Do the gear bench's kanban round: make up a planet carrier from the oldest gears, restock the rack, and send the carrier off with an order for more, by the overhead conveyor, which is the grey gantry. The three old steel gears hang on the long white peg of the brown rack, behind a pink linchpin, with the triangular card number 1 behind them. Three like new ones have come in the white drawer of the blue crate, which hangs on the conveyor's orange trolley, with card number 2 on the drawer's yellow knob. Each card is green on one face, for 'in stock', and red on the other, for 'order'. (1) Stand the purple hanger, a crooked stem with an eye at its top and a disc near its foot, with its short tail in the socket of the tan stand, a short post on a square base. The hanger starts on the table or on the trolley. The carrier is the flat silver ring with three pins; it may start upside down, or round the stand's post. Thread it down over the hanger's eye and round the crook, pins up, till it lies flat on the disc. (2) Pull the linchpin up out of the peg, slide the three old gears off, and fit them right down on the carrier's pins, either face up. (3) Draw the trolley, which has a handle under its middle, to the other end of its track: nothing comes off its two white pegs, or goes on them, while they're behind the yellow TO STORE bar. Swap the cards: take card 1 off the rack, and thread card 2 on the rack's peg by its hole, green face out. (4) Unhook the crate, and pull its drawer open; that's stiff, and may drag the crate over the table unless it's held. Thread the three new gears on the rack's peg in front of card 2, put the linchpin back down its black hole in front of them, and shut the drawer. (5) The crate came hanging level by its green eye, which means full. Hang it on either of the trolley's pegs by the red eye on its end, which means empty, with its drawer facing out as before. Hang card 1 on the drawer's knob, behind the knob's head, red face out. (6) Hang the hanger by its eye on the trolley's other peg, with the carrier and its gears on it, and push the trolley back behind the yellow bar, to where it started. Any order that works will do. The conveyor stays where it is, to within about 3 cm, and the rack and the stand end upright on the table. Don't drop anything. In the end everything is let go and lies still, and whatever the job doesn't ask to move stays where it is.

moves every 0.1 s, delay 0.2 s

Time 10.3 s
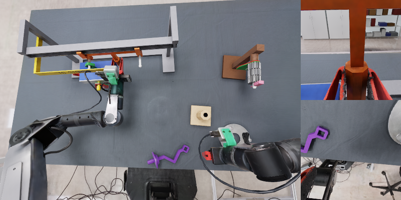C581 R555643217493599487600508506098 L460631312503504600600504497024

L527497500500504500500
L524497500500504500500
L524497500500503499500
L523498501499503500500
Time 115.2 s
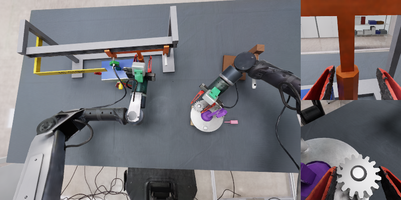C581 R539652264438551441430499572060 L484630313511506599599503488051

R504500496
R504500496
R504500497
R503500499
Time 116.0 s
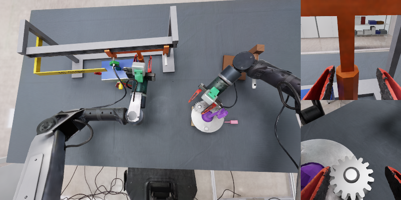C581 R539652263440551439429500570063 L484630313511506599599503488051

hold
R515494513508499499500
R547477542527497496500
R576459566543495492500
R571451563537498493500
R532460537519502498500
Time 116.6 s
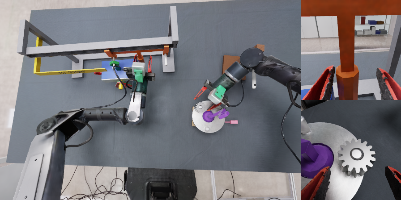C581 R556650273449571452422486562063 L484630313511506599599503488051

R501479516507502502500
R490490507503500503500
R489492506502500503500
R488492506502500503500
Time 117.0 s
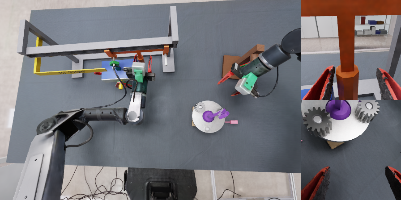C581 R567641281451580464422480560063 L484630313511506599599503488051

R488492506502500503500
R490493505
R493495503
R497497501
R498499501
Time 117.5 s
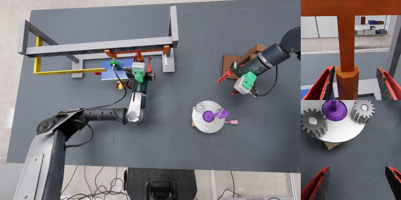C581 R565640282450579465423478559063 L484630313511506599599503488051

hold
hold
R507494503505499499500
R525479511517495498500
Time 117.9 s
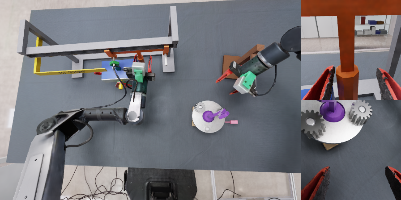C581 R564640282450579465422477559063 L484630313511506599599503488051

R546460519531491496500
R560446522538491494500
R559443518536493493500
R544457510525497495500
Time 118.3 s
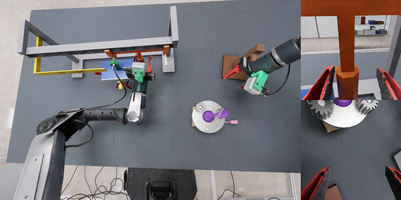C581 R575629288457589487414464536063 L484630313511506599599503488051

R525478504512500498500
R511493501504501499500
R505500500
R503501500
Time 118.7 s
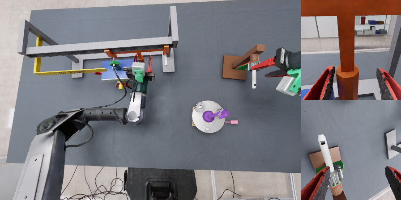C581 R585618290461592506411461525063 L484630313511506599599503488051

R503501500
R503501500
R502501500
hold
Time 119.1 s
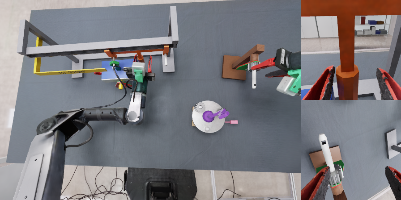C581 R585618290461592506411461524063 L484630313511506599599503488051

hold
R507508506504500498500
R522523518513500495500
R534534524519499492500
R532533515514499492500
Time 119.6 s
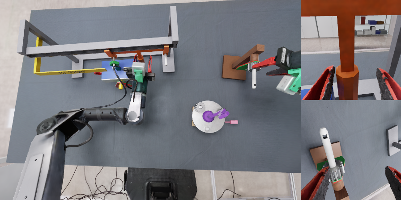C581 R589620295464592516410462520063 L484630313511506599599503488051

R517520502505500496500
R504509497
R500503498
R500502499
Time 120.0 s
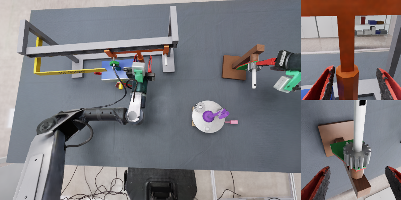C581 R597628299471591528407466515063 L484630313511506599599503488051

hold
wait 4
R496511504
R489531510499499501500
R485539510
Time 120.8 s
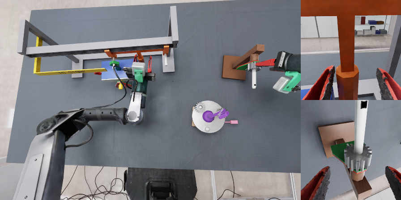C581 R597629299471591528407466514063 L484630313511506599599503488051

R487527505
R492511500
R497502501
R499500502
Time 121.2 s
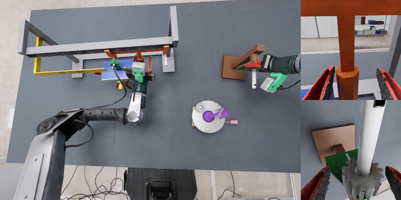C581 R593639301470592526407465514063 L484630313511506599599503488051

R499499502
R498499502
R498499501
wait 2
R500500501500501500462
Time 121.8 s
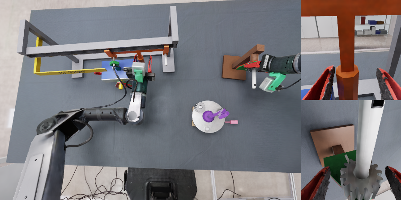C581 R593639301470592526407465514063 L484630313511506599599503488051

R500500500500500500462
R500500500500500500475
R501500499500500500484
R501500500500500500484
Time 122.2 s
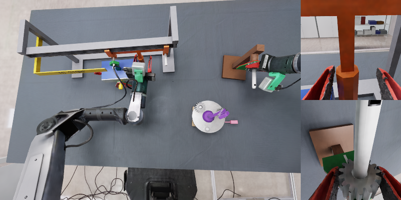C581 R593639302469591527407465514042 L484630313511506599599503488051

R501500500500500500484
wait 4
R500500492
R498498473
R496497457
R498497460
R501498478
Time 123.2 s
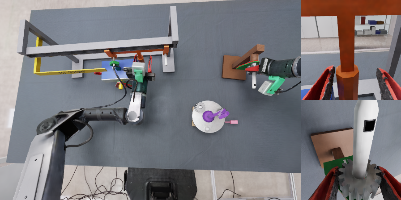C581 R591638294470592527407466513042 L484630313511506599599503488051

R503499493
R502499499
hold
hold
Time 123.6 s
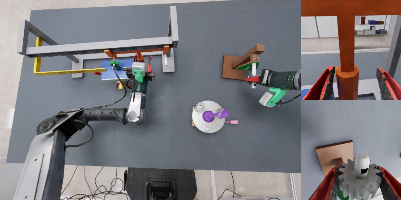C581 R591638288469591526407465514042 L484630313511506599599503488051

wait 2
R500500492
R498500473
R495499455
R497499458
R501499478
R501500494
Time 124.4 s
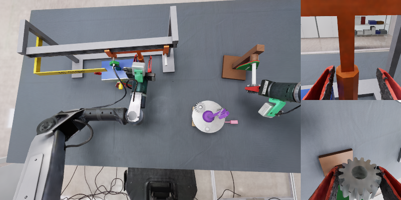C581 R589638275469592526407465513042 L484630313511506599599503488051

hold
R497500501
R497500501
R497500500
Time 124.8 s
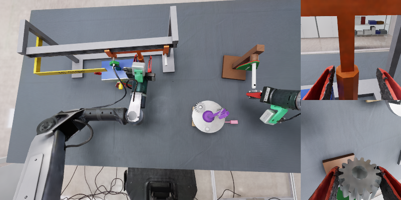C581 R590638274470592526407465514042 L484630313511506599599503488051

R497500500
R498500501
hold
R498499500
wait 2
R496503492498502503490
R485510469493508511490
R474517440486514519490
R472518422481517522490
R477513424481517520490
R487507445485513513490
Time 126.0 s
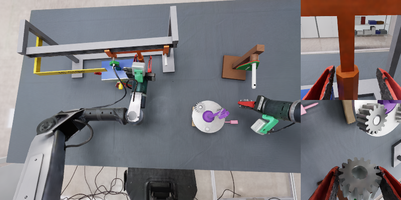C581 R578641257452585520422448534042 L484630313511506599599503488051

R499504472492506504490
R503502491498502500490
R502501497
R501501498
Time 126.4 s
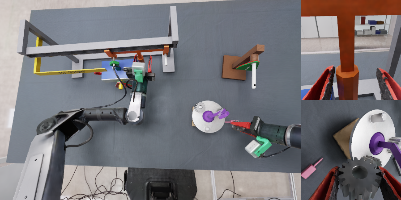C581 R574642244445582516432445549042 L484630313511506599599503488051

R501500498
R501500498
hold
hold
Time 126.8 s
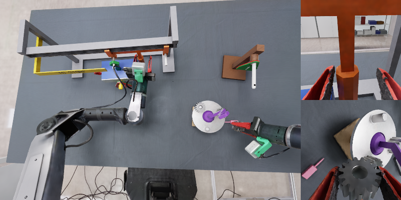C581 R574642244445582516432445549042 L484630313511506599599503488051

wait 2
R498500500500500501490
R492500498499500504490
R484499496498501507490
R476498494497502511490
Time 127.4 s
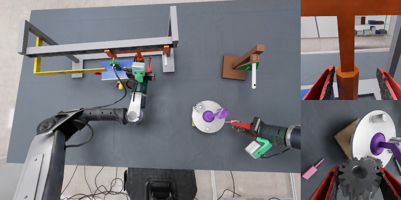C581 R573642244443581516434444549042 L484630313511506599599503488051

R468497492496502514490
R462496490495503517490
R458495489494504519490
R457493488492506521490
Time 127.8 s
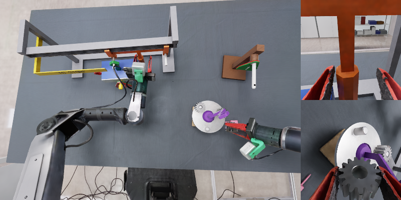C581 R563640243430570518447434553042 L484630313511506599599503488051

R458490489491508523490
R459488490490510524490
R463488491488511524490
R467488493487513524490
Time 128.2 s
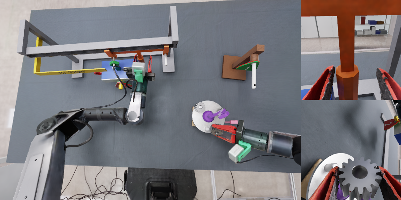C581 R548635241415547524478427564042 L484630313511506599599503488051

R472490497486515523490
R478492498485516522490
R484495500484518521490
R490499501483519520490
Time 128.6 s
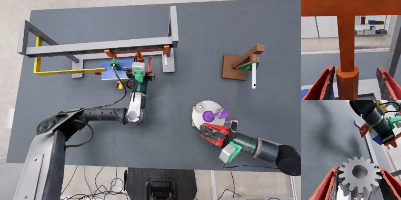C581 R538629243411522539517437576042 L484630313511506599599503488051

R495505501483520518490
R499509501483520516490
R503514499483519514490
R506516497483518512490
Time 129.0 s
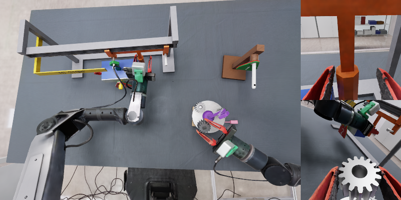C581 R538629246422511562554462575042 L484630313511506599599503488051

R507519495484517510490
R508519494485516508490
R507519492487514507490
R506516491489511505490
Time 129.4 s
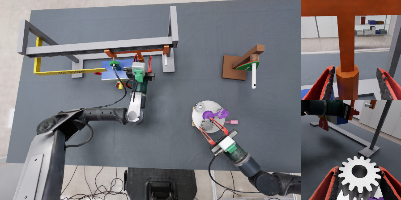C581 R544636247440517579577485562042 L484630313511506599599503488051

R504514491491509504490
R502510493493506503490
R499506494496503502490
R497501497
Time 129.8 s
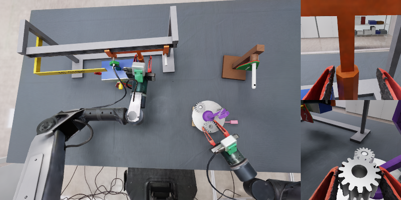C581 R548642245452525584586496550042 L484630313511506599599503488051

R495498498
R495497499
R495498499
R496498499
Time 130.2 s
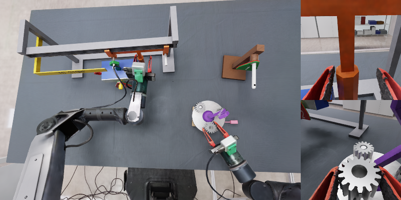C581 R548642244453526584587497549042 L484630313511506599599503488051

R497498499
R498498500
R499499500
hold
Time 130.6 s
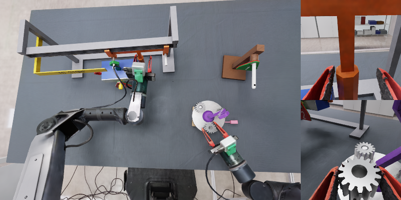C581 R547642244453525584587498549042 L484630313511506599599503488051

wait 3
R500503498
R501508495499500500490
R502510494
R502507495
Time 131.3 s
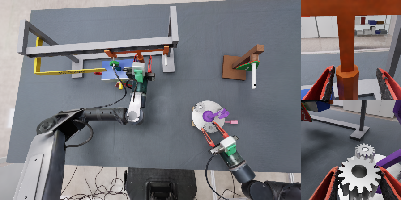C581 R547642244453525585587497550042 L484630313511506599599503488051

R501504498
hold
hold
hold
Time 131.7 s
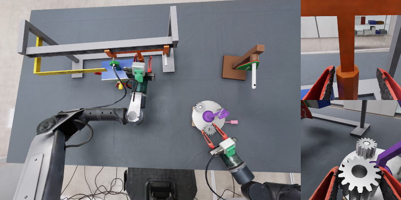C581 R548644242453526584587498550042 L484630313511506599599503488051

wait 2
R500502500
hold
R500502500
R500502500
R500503500
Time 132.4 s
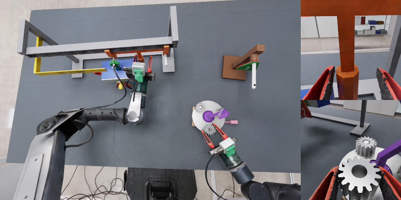C581 R548645242453526584587498549042 L484630313511506599599503488051

R500503500
R500503500
R500503500
R500504500
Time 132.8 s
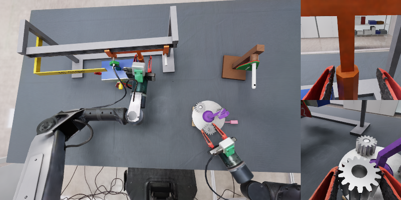C581 R548646242453525584587498550042 L484630313511506599599503488051

R500504500
R500505500
R500505500
R500506500
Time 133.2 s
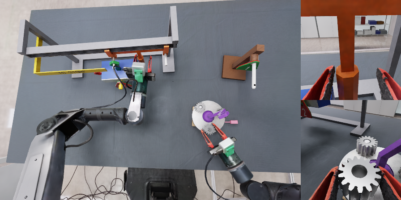C581 R548646243452525584587498550042 L484630313511506599599503488051

R501507500
R501506500
R501504500
R501504500
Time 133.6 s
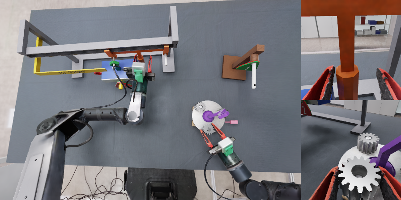C581 R548648242452525584587498550042 L484630313511506599599503488051

R501504500
R501503500
R501503500
R501503500
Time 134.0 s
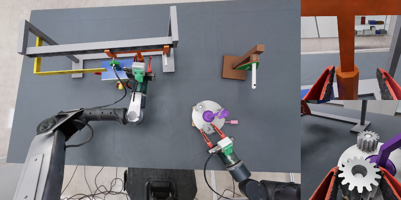C581 R548649243452525584587498550042 L484630313511506599599503488051

R501504500
R501504500
R501504500
R501503500
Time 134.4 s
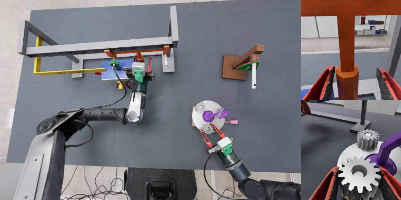C581 R548650242452525584587498550042 L484630313511506599599503488051

R501503500
R500503501
R500504501
R501504500
